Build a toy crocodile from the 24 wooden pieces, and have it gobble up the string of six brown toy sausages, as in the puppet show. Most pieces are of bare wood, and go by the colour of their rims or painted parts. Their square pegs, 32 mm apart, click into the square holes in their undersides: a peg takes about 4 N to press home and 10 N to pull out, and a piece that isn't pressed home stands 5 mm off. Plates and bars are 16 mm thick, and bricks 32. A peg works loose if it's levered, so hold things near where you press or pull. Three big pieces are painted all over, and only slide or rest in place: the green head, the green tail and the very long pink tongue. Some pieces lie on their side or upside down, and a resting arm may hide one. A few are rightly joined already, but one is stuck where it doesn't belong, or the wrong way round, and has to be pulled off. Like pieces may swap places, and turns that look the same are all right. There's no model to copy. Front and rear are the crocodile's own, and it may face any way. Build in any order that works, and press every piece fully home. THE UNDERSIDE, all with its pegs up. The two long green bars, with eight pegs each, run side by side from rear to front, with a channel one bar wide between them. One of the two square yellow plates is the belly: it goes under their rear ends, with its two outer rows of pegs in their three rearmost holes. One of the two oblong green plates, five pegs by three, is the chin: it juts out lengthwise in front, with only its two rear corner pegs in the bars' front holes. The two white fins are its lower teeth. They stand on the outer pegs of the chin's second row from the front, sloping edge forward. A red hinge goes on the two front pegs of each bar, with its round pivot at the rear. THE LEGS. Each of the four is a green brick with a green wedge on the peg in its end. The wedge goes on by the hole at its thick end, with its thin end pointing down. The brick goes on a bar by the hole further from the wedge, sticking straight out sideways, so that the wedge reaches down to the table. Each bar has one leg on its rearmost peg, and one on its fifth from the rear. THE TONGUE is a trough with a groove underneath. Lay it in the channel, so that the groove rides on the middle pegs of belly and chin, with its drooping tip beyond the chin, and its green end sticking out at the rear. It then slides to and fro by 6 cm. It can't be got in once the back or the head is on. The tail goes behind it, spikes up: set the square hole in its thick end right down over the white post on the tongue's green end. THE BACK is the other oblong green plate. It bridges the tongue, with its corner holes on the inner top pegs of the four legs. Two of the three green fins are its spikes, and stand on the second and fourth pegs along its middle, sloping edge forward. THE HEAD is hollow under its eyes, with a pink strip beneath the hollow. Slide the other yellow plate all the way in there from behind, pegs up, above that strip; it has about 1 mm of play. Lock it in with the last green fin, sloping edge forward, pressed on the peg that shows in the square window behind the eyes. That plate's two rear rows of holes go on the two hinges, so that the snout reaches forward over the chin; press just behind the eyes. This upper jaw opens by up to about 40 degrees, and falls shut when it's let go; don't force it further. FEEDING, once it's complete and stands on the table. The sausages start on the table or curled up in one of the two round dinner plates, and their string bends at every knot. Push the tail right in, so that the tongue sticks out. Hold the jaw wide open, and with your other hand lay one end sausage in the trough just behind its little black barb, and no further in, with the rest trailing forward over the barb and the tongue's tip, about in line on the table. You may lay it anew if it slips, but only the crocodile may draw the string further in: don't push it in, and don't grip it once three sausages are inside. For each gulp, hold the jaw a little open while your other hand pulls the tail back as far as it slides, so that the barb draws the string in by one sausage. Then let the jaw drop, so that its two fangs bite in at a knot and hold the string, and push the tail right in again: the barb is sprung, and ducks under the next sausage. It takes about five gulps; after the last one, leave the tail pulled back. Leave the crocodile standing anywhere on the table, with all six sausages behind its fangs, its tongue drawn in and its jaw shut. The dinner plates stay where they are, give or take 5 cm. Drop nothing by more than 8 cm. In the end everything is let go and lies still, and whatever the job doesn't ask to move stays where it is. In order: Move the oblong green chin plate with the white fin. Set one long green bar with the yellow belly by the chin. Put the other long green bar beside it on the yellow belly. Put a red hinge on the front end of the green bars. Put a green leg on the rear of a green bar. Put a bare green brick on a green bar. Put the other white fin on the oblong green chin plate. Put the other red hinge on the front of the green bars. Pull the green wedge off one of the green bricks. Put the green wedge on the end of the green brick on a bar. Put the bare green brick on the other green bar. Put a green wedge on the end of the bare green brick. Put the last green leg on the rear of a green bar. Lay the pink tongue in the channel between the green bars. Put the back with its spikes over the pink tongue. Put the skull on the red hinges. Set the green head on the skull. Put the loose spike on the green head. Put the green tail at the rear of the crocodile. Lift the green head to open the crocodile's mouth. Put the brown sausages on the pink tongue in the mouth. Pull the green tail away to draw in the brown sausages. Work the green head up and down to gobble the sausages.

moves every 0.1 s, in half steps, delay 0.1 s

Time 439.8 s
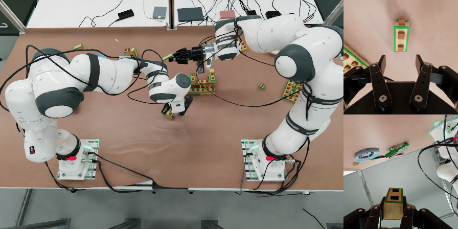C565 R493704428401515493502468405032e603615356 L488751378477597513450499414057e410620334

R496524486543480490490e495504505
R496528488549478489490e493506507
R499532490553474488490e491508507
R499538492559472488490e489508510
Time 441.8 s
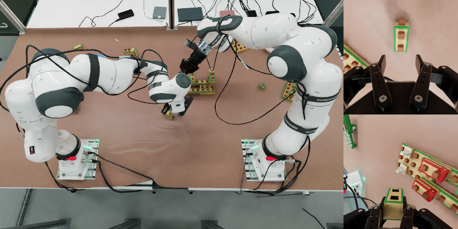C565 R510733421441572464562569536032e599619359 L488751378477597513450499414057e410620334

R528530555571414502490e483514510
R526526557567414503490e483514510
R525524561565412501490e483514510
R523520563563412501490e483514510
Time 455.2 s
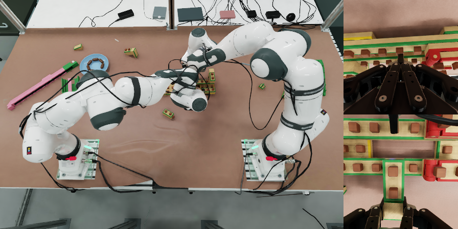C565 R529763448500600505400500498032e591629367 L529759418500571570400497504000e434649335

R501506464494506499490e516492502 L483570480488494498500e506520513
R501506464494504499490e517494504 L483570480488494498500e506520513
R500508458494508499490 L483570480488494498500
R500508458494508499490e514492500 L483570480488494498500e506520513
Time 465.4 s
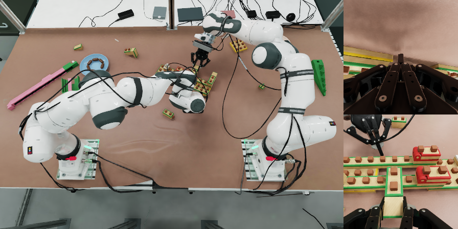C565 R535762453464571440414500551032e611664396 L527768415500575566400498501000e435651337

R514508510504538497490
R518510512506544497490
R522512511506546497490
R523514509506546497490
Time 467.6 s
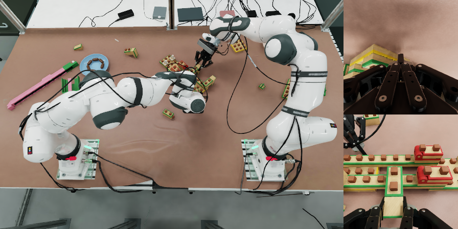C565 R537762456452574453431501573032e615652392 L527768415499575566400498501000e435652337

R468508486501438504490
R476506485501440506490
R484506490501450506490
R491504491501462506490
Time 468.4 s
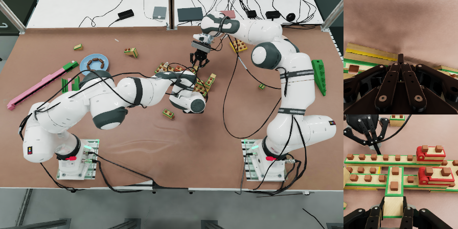C565 R534762453466574441414502551032e608663395 L527768415499575566400498501000e435652337

R506502499503488504490
R506502499503488504490
R506502499503488504490
R504502499503488504490
R504500499503490504490
R502500500501492504490
hold
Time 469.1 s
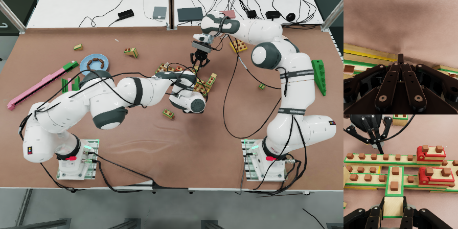C565 R535762453468574441412500548032e608663395 L527768415499575566400498501000e435652337

R496500499
R494500501
R494500501
R494502501
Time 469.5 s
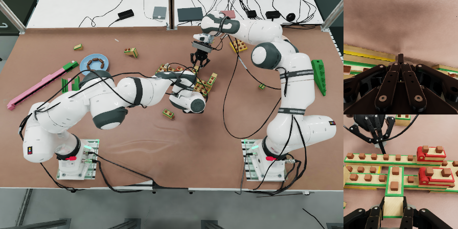C565 R535762452468574440411500546032e609664395 L527768415499575566400498501000e435652337

R494502501
R494502501
R494502501
R494502501
R494502501
R494502501
R494502501
R494502501
R494502501
R496502501
R496502501
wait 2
R495500491502506500490
R493498481502508500490
R490496475502514500490
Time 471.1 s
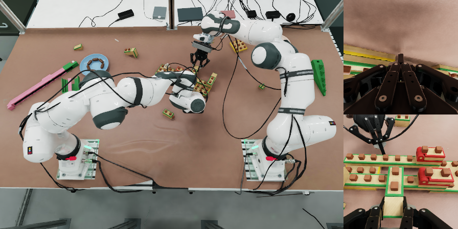C565 R534762452468573440412499547032e609663395 L527768415499575566400498501000e435652337

R490496471500518498490
R489494465498506498490
R488494461496494499490
R486492458494504499490
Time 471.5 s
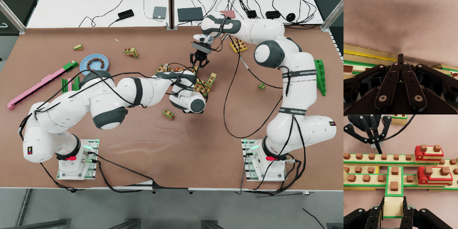C565 R533762452466575443413498549032e610660395 L527768415499575566400498501000e435652337

R488492457494518499490
R490492457493504497490
R490492457493488497490
R490492457492492497490
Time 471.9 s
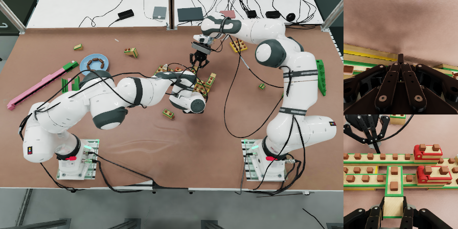C565 R533762452465575444413497550032e610659394 L527768415499575566400498501000e435652337

R490492459492500497490
R497494466490502497490
R500494472490502497490 L501498504
R503494475490502497490 L501498504
R507496481490502497490 L501498504
R510496486490502497490 L501498504
R513498492490502497490 L501498504
R513496492490502497490 L501498504
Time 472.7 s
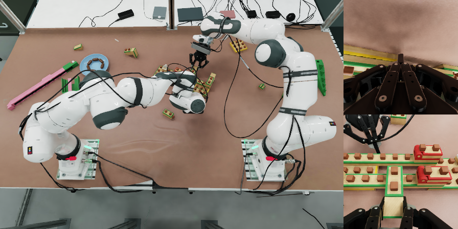C565 R532762451466575444413497549032e610659394 L527769415500575566400498501000e435652337

R513496492492502497490 L501498504
R513496490492502497490
R513496490492502497490
R513496490492502497490
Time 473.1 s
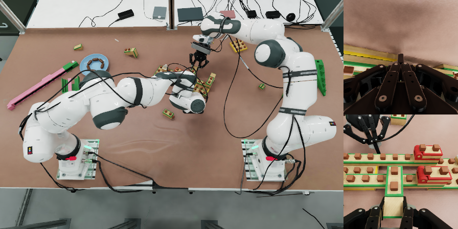C565 R532762452466575444413497549032e610660394 L527769415500575566400498501000e435652337

R513496490492502497490
R513496490493502497490
R511496490493502497490
R509496491493502497490
R505496489
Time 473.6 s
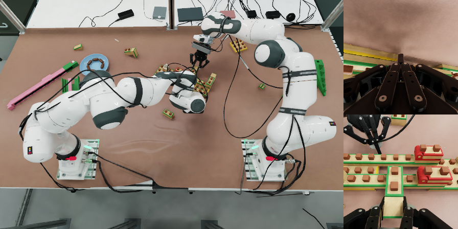C565 R534762452466574442413499550032e610660395 L527768415500575566400498501000e435652337

R501496490
R499496490
R499496492
R499500496
R502502500498498500490
R500502500498498502514 L498474488
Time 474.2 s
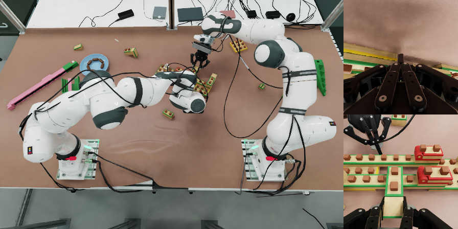C565 R534762451466574442414500550032e610661395 L527768415500575566400498501000e435651337

R500502500500498500514 L499444478
R500502500500498500514 L499444478
R501494510502500502509 L484432458500500500540
R503484524 L465432436498500502540
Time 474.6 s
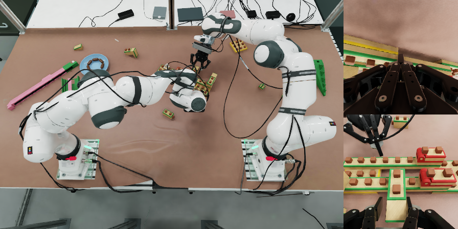C565 R535763450467572439413501549046e610661395 L529762416502574567400501501001e434648336

R505478532506500501500 L448440420497500505540
R507460537506500501500 L432444407497500507540
R508450541508500501500 L421446402497498505540
R508446541508502501500 L415450403497496505540
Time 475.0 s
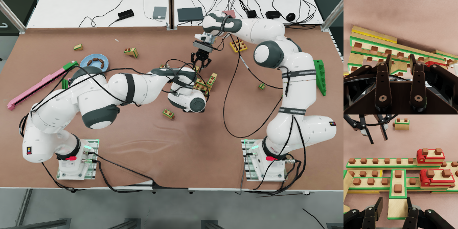C565 R536759452467572439413501549046e610661395 L526753409502574567400500503049e429640333

R501450524520498495540 L412452403496496503539
R495454505527494490540 L410450404498496502527
R492456489535492487540 L412452405498496502515
R488456471546488479528 L429466425
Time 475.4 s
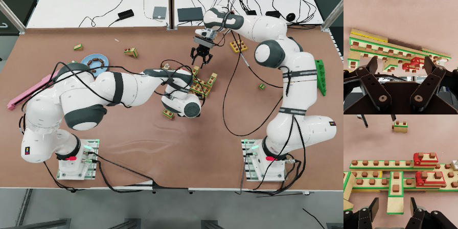C565 R535753454467575442413499549072e610656393 L517746399501574567400499503088e423630328

R492456459555484474516 L446480445
R497458452557482472500 L460492463
R503460453555482472500 L470500474
R512464460549484475500 L474504475
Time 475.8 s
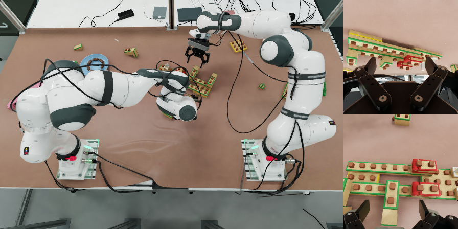C565 R530748447478588457409498542088e608641385 L513743395500575567400499502088e418625326

R519476479538490482500 L480502477
R523482491533492487500 L487496480
R522486501531492490500 L494492489
R519486503531492490500 L497492496
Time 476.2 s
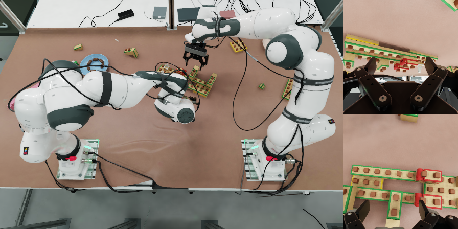C565 R530745442486593466408500539088e606631377 L511744392499575566400498501088e417624325

R510482503531492490500 L500496502
R506478501531492488500 L501500504
R504476499531492490500 L503504504
R507476503529492490500 L502504502
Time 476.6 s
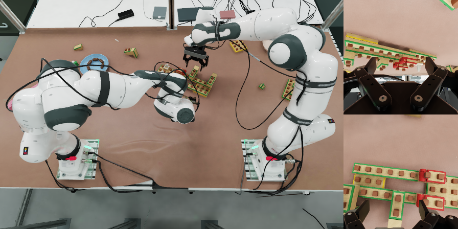C565 R529744440490596472407501537088e606628373 L510743392499575566400498501088e416624325

R509478507525492492500 L504504501
R512482512521494495500 L504504501
R512484516520494497500 L504504501
R511486521518496497500 L504504501
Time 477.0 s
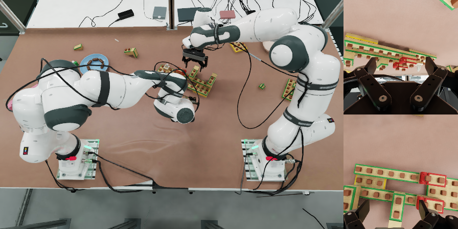C565 R529743438492597475407501536088e605625371 L510743392499575566400498501088e416624325

R511488519518496497500 L504504501
R506486513514496498500 L504504501
R503488506510498499500 L504504501
R500492502506498499500 L504504501
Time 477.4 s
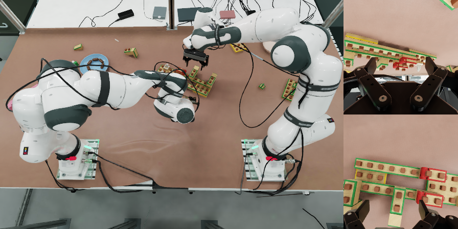C565 R530742441493598482406500534088e605624369 L510743392499575566400498501088e416624325

L504504501
L504504501
R500506502 L504504501
R499506504 L504504501
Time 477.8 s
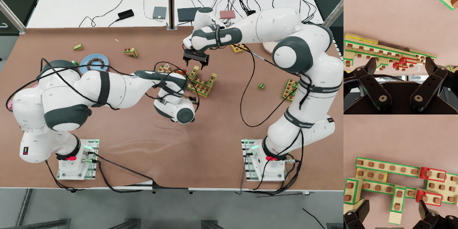C565 R531741440494598483406500534088e605623368 L510743392499575566400498501088e416624325

R498504502 L504502501
R496504503 L506502499
R496504503 L506500499
R496502503 L506498499
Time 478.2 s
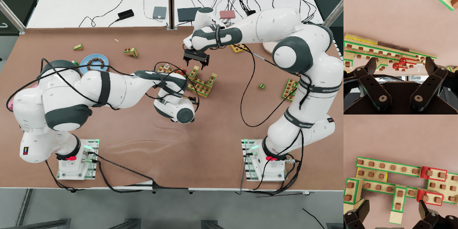C565 R531741441494598483406500534088e605623368 L510744392499575566400498501088e417624325

R496504503 L504498499
R496502503
R496502503
R496502503
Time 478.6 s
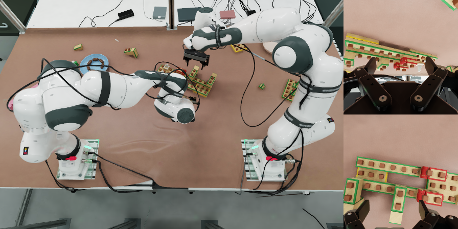C565 R531742440494598483406500534088e605623368 L511743392500575566400499501088e417624325

R494502503
R494502503
R496500503
R496498503
hold
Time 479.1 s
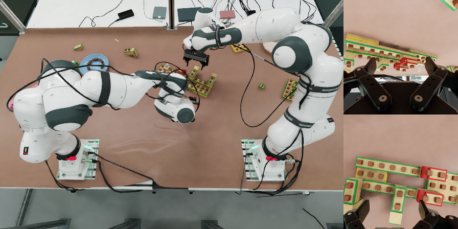C565 R531742441494598483406500534088e605623368 L511744392500575566400499501088e417624325

hold
hold
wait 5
L487504522487492494500
L476506544476486487500
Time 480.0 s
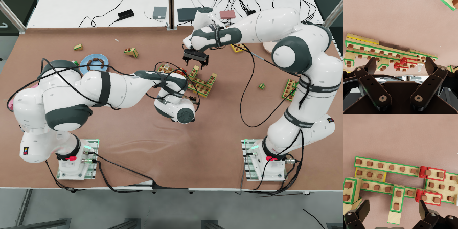C565 R530742441493598483406499534088e605623368 L511744392500575566400499501088e417624327

L464510562465478481500
L455508569458476478500
L451504566456474476500
L449500556456474474500
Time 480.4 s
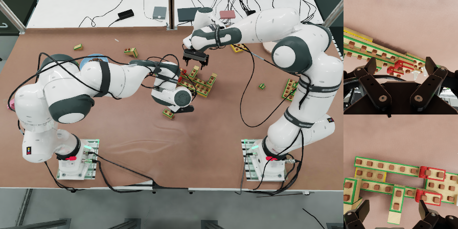C565 R530742441493598483406499534088e605623368 L507746405500585553401507490088e415624334

L448498546456474474500
L447498540456474474500
L447498538456474474500
L449498540456474474500
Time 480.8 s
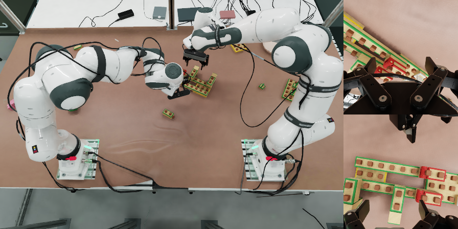C565 R530742441494598483406500534088e605623368 L501748416505594534404515474088e410623344

L449498542458474474500
L452496545458474474500
L456496547460474475500
L461496550460474475500
